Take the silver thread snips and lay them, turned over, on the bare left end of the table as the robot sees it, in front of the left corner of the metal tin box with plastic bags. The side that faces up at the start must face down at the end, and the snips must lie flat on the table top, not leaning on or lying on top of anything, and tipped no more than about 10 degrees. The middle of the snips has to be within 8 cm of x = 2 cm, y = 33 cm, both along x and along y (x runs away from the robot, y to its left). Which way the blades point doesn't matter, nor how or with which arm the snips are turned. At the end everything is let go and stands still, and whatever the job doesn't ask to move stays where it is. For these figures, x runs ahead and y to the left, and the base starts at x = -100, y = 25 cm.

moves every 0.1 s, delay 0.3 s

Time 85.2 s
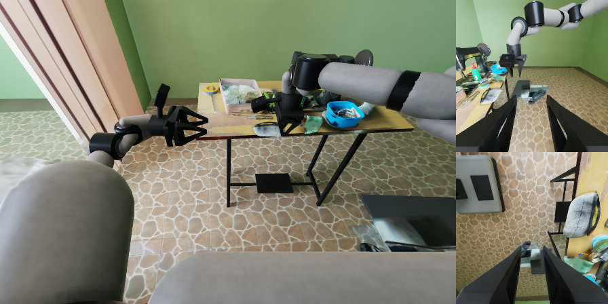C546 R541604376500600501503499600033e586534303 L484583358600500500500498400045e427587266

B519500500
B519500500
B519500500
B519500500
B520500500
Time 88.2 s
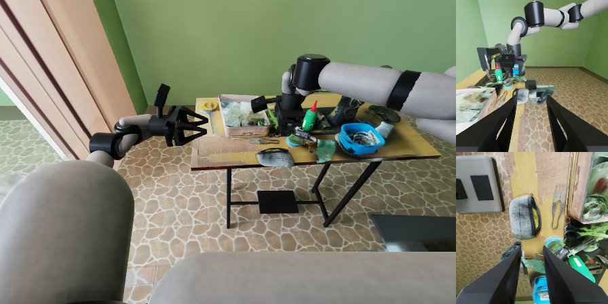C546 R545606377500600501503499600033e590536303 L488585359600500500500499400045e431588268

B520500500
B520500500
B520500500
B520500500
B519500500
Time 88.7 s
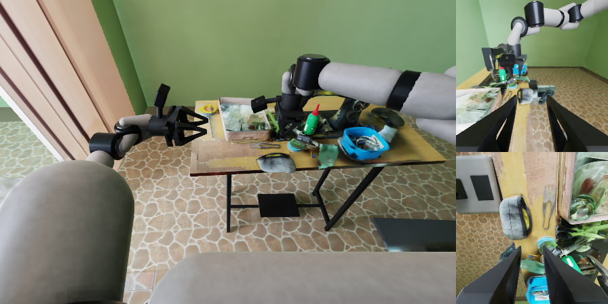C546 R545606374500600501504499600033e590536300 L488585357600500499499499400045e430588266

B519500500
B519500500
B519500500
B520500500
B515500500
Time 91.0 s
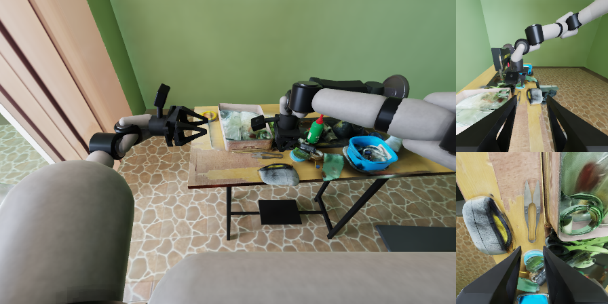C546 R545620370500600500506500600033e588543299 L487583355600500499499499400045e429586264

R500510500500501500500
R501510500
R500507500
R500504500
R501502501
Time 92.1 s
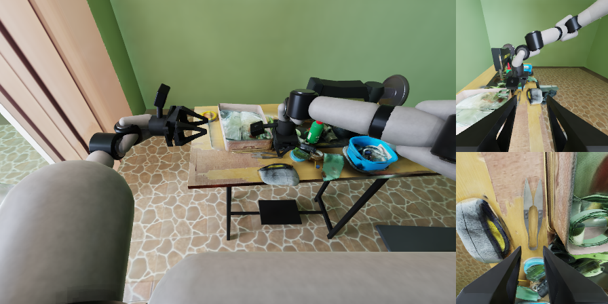C546 R545625370500600500506500600033e587546299 L487583355600500499499499400045e429586264

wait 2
R501502500501500499500
R501503501
R501506500
R500508499
R499507499
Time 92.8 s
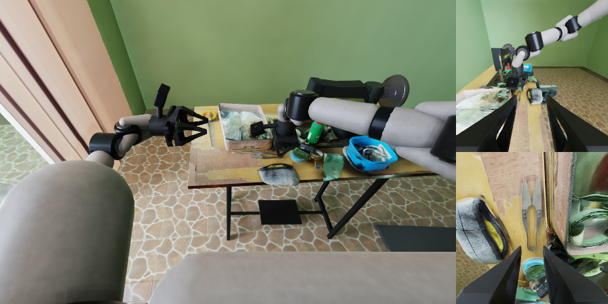C546 R546625371500600501506499600033e587546299 L487583355600500499499499400045e429586264

R499506499
R498507500
R498506500
R498505499
R498503500
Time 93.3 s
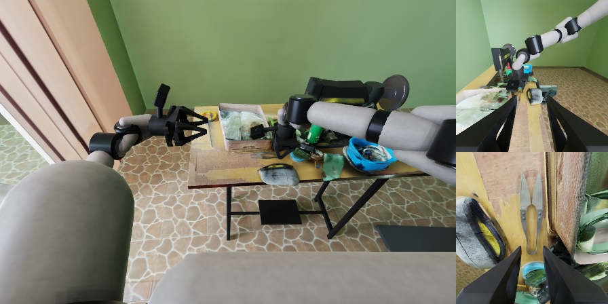C546 R546628370501600501507499600033e587548299 L487583355600500499499499400045e429586264

R499502500
R499502500
R499502500500499500467
R499502500500499500467
R500500500500500500479
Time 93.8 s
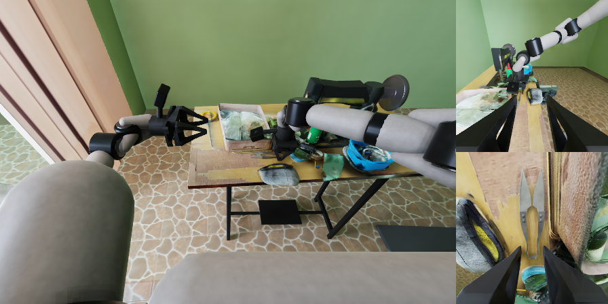C546 R546630370501600501507499600034e587549299 L487583355600500499499499400045e429586264

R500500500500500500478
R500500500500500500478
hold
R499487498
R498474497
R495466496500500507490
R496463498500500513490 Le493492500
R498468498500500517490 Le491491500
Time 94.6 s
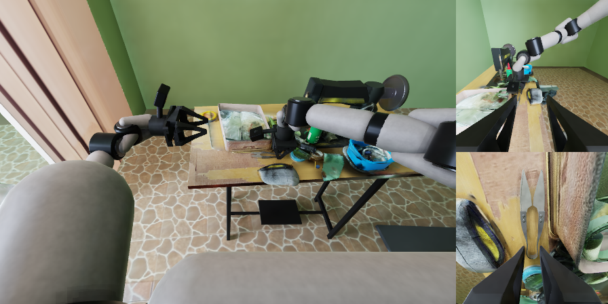C546 R545629370501600501506499600023e588548298 L487583355600500499499499400045e429586264

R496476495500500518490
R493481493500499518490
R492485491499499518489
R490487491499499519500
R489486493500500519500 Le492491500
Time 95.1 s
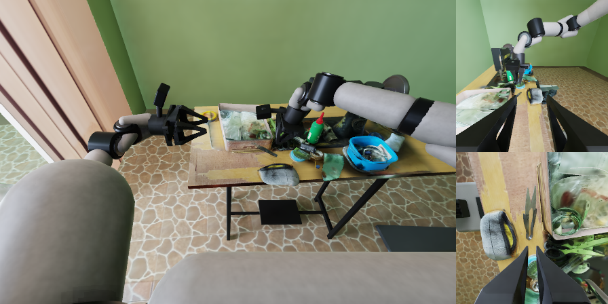C546 R541611369475597503505498600006e597544293 L487582355600500499499499400045e428584264

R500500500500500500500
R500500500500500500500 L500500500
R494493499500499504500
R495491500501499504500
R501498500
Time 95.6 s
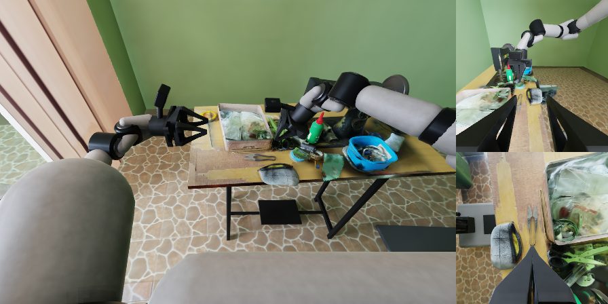C546 R538608367455589503506500600000e603547288 L487583355600500499499498400045e426583264

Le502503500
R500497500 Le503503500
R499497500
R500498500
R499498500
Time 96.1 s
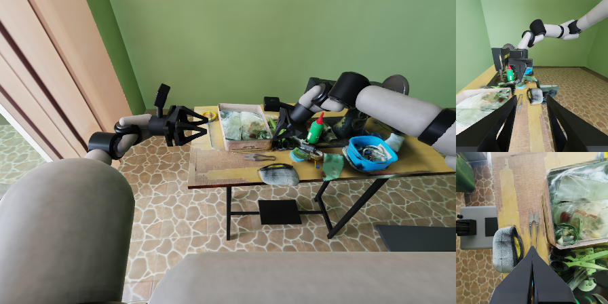C546 R537607367452588502505500600000e603548288 L487583355600500500500499400045e426583264

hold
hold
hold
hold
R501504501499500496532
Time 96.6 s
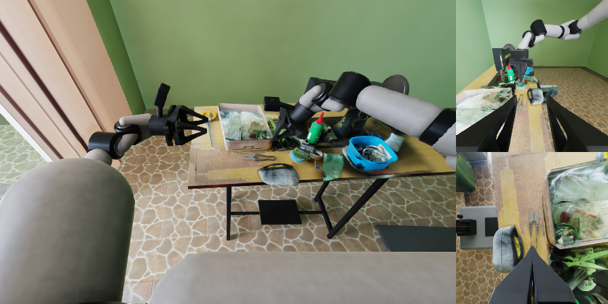C546 R537607366452588502505500600000e603547288 L487582355600500500500499400045e426583264

R502507501499500492532
R502511501499500487524
R500514499498499484505
R500515500499499483500
R500514501499500484500
R500515501499500484500
R500515501499500484500
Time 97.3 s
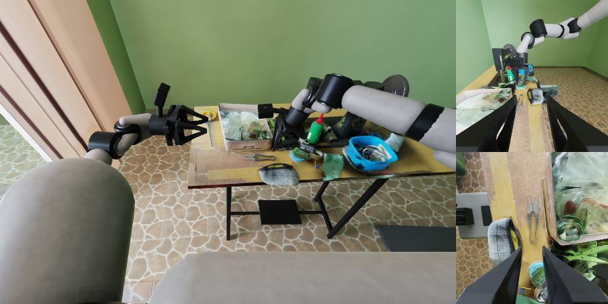C546 R539612367470595502505499600031e599546292 L487582355600500500500499400045e427583264

R498508500499499490500
R497506500499499495500
R500508500499500496500
R503510499499501496500
R500510497499500497500
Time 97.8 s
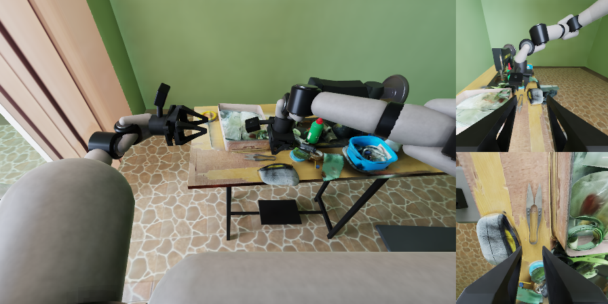C546 R538619367492600501504499600031e590545298 L487582355600500500500499400045e427583264

R499509498499500497500
R501509499499500497500
R501509499
R500507499499500498500
R500506498
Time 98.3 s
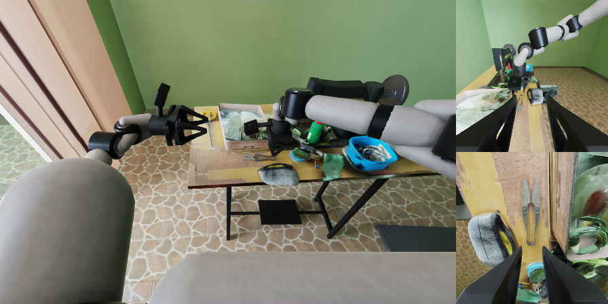C546 R539622368497600502504498600031e588546299 L487582355600500500500499400045e427583264

R499504497
R500503498
R501503498
R501503497
R500503497
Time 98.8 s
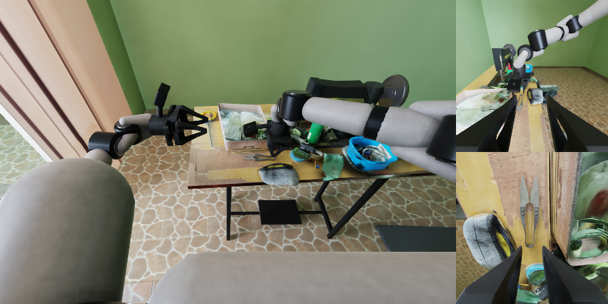C546 R539624369499600502504498600031e586546299 L487582355600500500500499400045e427583264

R500502498
hold
hold
hold
R500502499500501499500
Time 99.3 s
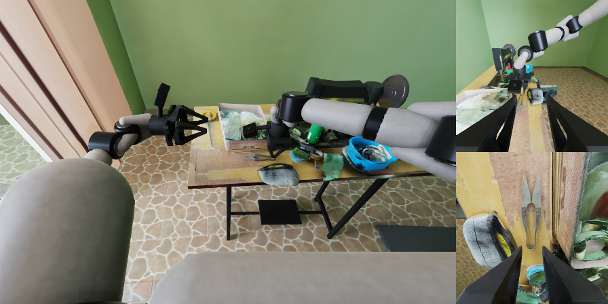C546 R539625368499600501504499600031e586547299 L487582355600500500500499400045e427583264

R500506498
R498507498500501500500
R499506500
R500506501
R499506502
R499505502
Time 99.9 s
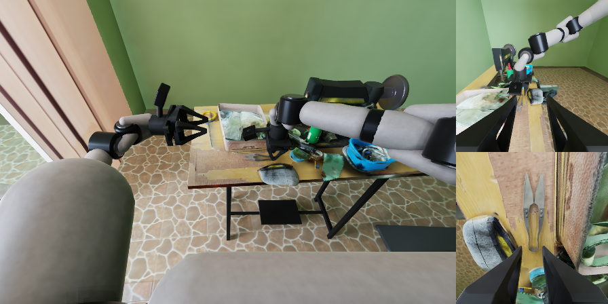C546 R539627367500600500506500600031e586548299 L487582355600500500500499400045e427583264

R499504502
R499503503
R499502503
R499501503
R499499504502499500469
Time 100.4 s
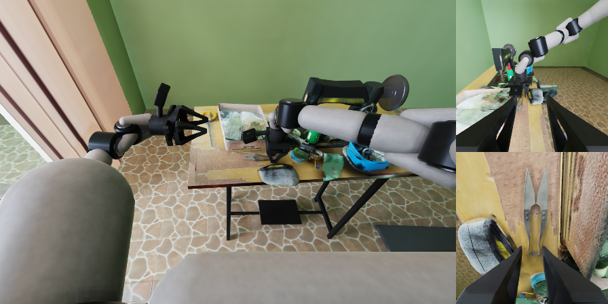C546 R540629366501600499507501600031e585549299 L487582355600500500500499400045e427583264

R499499504502500500469
R499499503502500500478
R499499503502499500478
R499500501501499500478
hold
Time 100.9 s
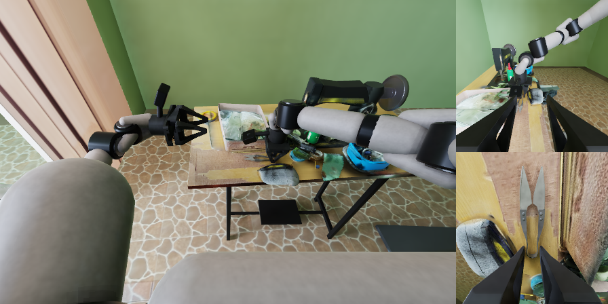C546 R540630367501600500507500600023e585550299 L487582355600500500500499400045e427583264

hold
R500486499
R499473498
R498465498500501507490
R498463499500501514490
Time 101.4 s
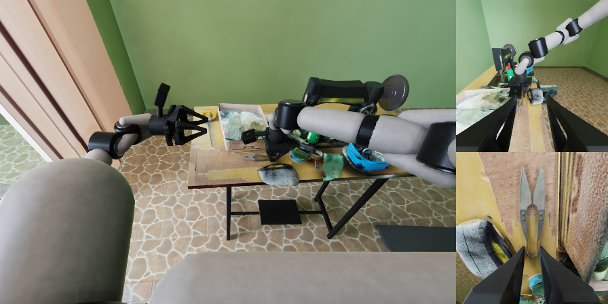C546 R539630367501600501505499600023e586549299 L487582355600500500500499400045e427583264

R501469499500501517490
R500477496500500517490 Le494492501
R496484494500500518490 Le493491501
R495485493499500519490
R494485495500500519490 L499498503
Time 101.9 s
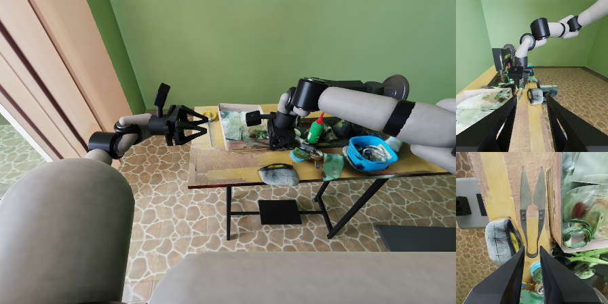C546 R536614366481598502505499600023e594545295 L487582355600500499499499400045e426583264

R494486495500500518490 L500498502
R492489494500500518490 L506499502
R491489495500500519490 L512500502
R490491495500499519490 L515501503
R490492495500499518490 L516500503e501497506
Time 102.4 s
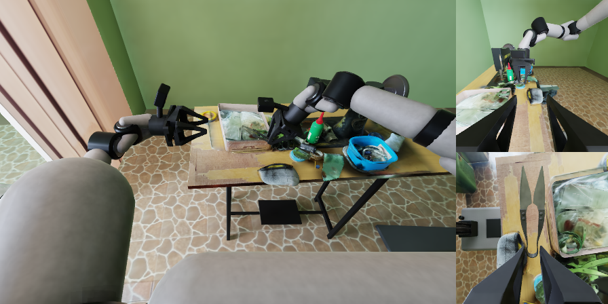C546 R532605364449586502504500600023e603550288 L487583355600500499499499400045e425582264

R489493495499500518490 L516500503e501497506
R489492496500500519490 L515499503
R489494496500500519490 L514500504
R489496496500500519490 L516501503
R488497497500500519490 L515501503
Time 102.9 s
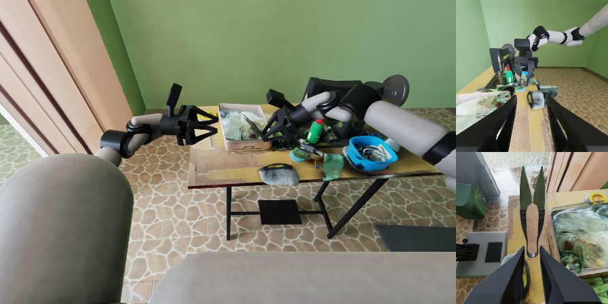C546 R526600362423564502502500600023e606558282 L494583356600500499499499400045e427581267

R487497498500500520490 L514501503
R486496497499499520490 L515501503
R487496497499499518490 L514502503
R491497497500499512490 L510501502
R493497498500498510490 L508501502
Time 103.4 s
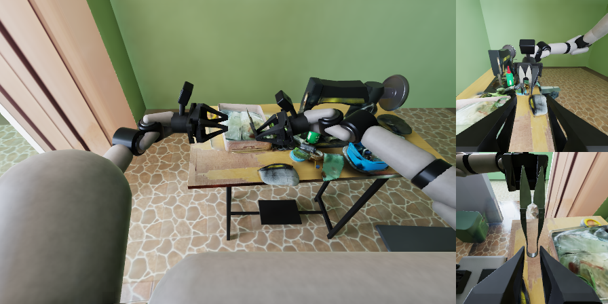C546 R520597361407535502502499600023e604569278 L501583358600500499499500400045e429582269

R494495499500498511490 L508502502
R493496499500499511490 L509502502
R493497498500499509490 L507503501
R495497499500499509490 L507502501
R495496500500499510490 L508502501
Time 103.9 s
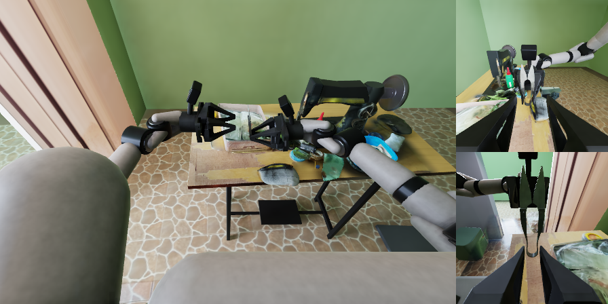C546 R516597361401515502502499600023e599578276 L506583359600500499499500400045e431583271

R496497499500499508490 L507501501
R497498498500499505490 L504502501
R500496499 L501502501
R501496500 L501502500
R501497500 L501502499
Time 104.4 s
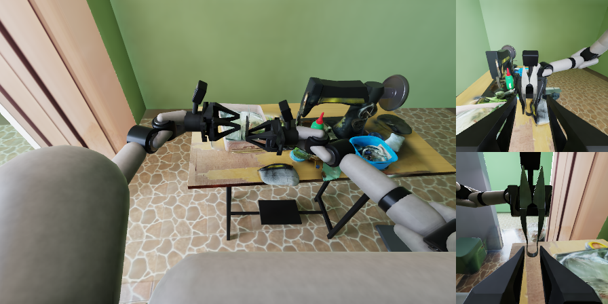C546 R513597360400501501501500600023e595583275 L509583359600499499499500400045e432584272

R501497499 L501502499
R501498500
hold
hold
hold
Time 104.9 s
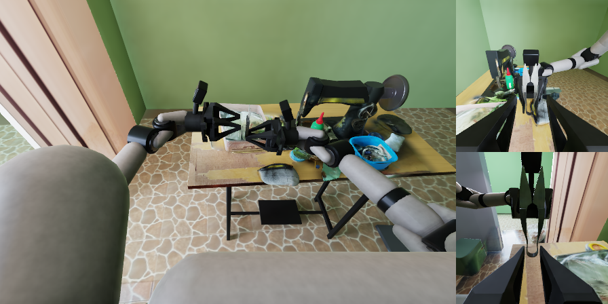C546 R513596360400500501501499600023e595583275 L509583359600500499499499400045e433584272

L505498501
L509496502
L510495502
L508495502
L505497501
L506498500500500499491
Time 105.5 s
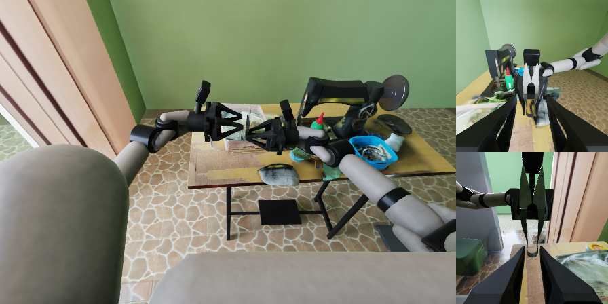C546 R513596360400500501501499600023e595583275 L511583360600500499499499400045e433583273

L507499500500500499491
L508499500500500500495
L506499500
L503498500501500500464
L501498499501500499464
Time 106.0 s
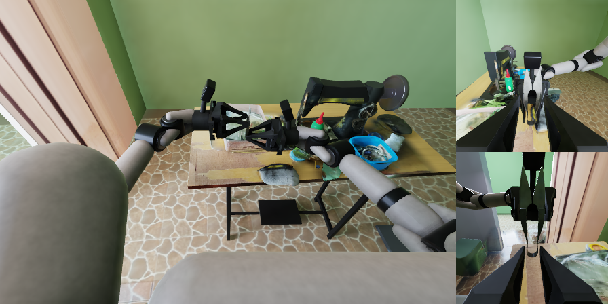C546 R513596360400500501501499600023e595583275 L514582360600500500500498400036e434584274

L500498500501500499478
L500498500501500500478
L500498500501500500478
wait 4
R500500500500500499523
R500500500500500499523
R501501500500500500520
R502500500
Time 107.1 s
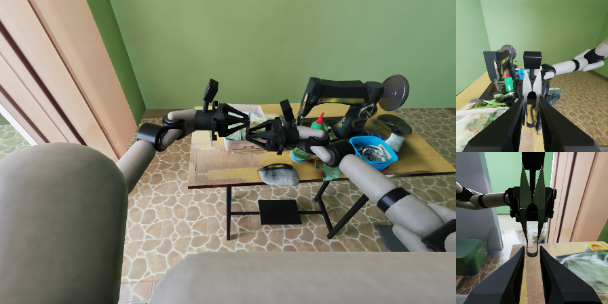C546 R514596360400500501501499600025e595583275 L515582360600500500500499400023e435584274

R510500499 L493502500499500503490
R518499499 L486503500499500506490
R525499499 L481505500499500513490
R526500497 L479505501500500518490
R526500495 L480505501501500520490
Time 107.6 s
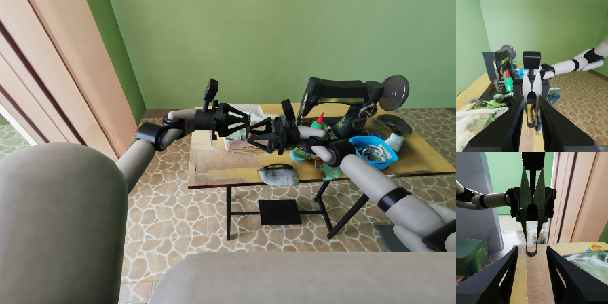C546 R515595360400499500500499600044e595583275 L515582360600502500500499400023e434583274

R525498494 L481507500500500520490
R524496493 L483511499500500520490
R523496492 L485512499500500520490
R521495491 L487515498499500520490
R520495490 L487515498499500521490
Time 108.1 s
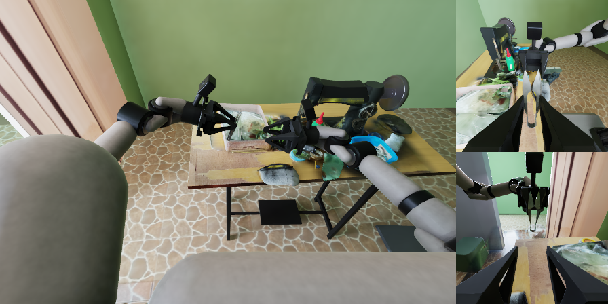C546 R528594359400499501501499600044e601581271 L506586360595531501501499400023e426573275

R520494489 L488515499499500520490
R519493488 L488515499500500520490
R512496491 L489518499500500520490
R506499494 L490518498499500520490
R503500497 L491518498499500519490
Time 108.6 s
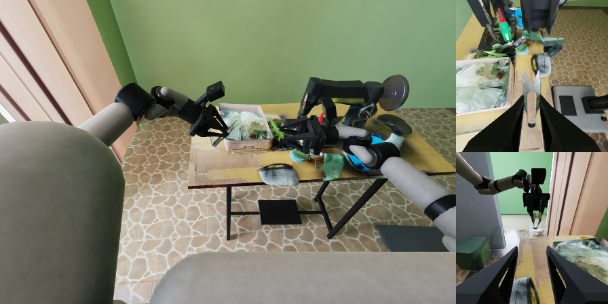C546 R538590355400499501501499600044e607577267 L500594360578563500501499400023e422562278

R501500498 L493518499499500519490
L495519499499500519490
L495520499499500519490
L494521500499500519490
L495522500499500519490
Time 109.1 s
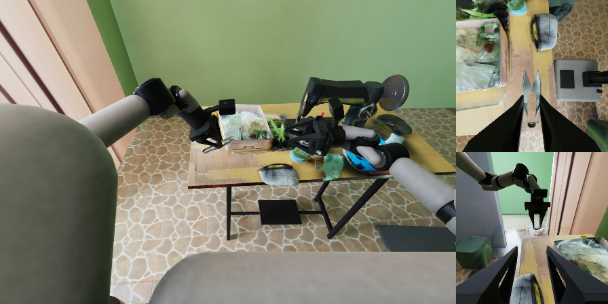C546 R540590353400500501501499600044e609576264 L496605359551586500501500400023e424555283

L497522500500500519490
L497522500500499519490
L498520500499499516490
L499517501499499512490
L498514502500499509490
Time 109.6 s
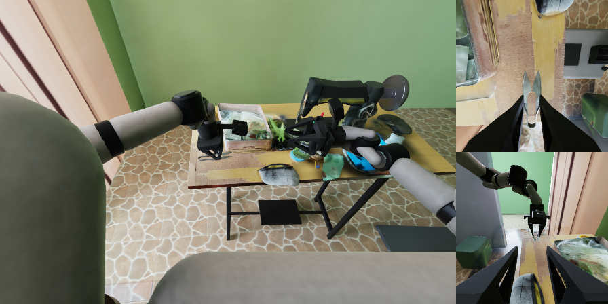C546 R541590353400500501501499600044e609576264 L493620358515599500501500400023e432552290

L498511500500499507490
L498509499499499504490
L498507500
L497508500
L498508499
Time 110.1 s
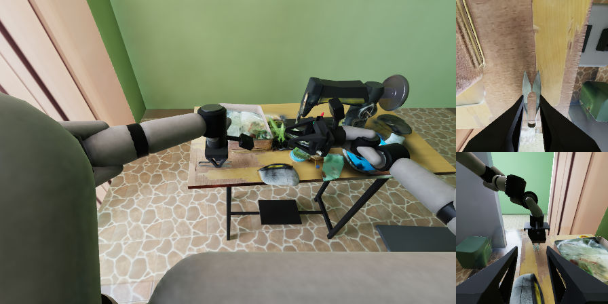C546 R541590353400500501501499600044e609576264 L493627358501600500501500400023e439552295

L499509498
L498510499
L498508499
L497507498
L497507497
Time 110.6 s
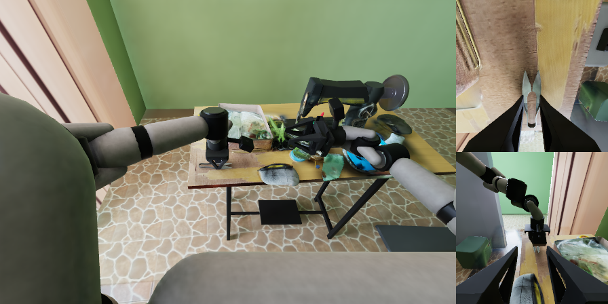C546 R541590353400500501501499600044e609576264 L493629359500600500501500400023e440553295

L497507497
L497507497
L497507497
L497507497
L496507497
L496507497
L496503497
L496499497
L497498497499499500516
L496498498499499500516
L497498498499499500524
L498497498499499500513
L498487498499499500513
L497476499499499501508
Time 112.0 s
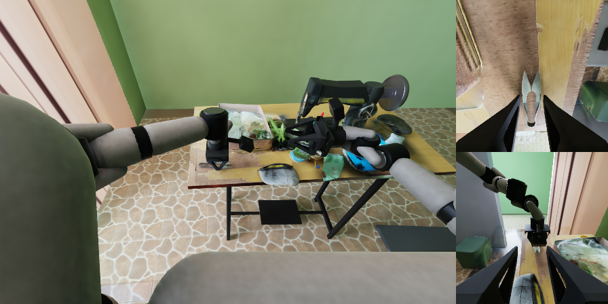C546 R541590353400500501501499600044e609576264 L493629359500600500501500400042e439553295

L496463501499499501505
L497456500
L496459500
L495465501
L495481500
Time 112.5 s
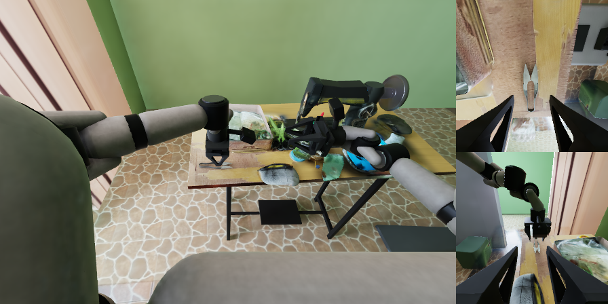C546 R541590353400500501501499600044e609576264 L493618358501600500500500400054e438548296

L496493500
L497500498
L497500498
L497501498
L497501498
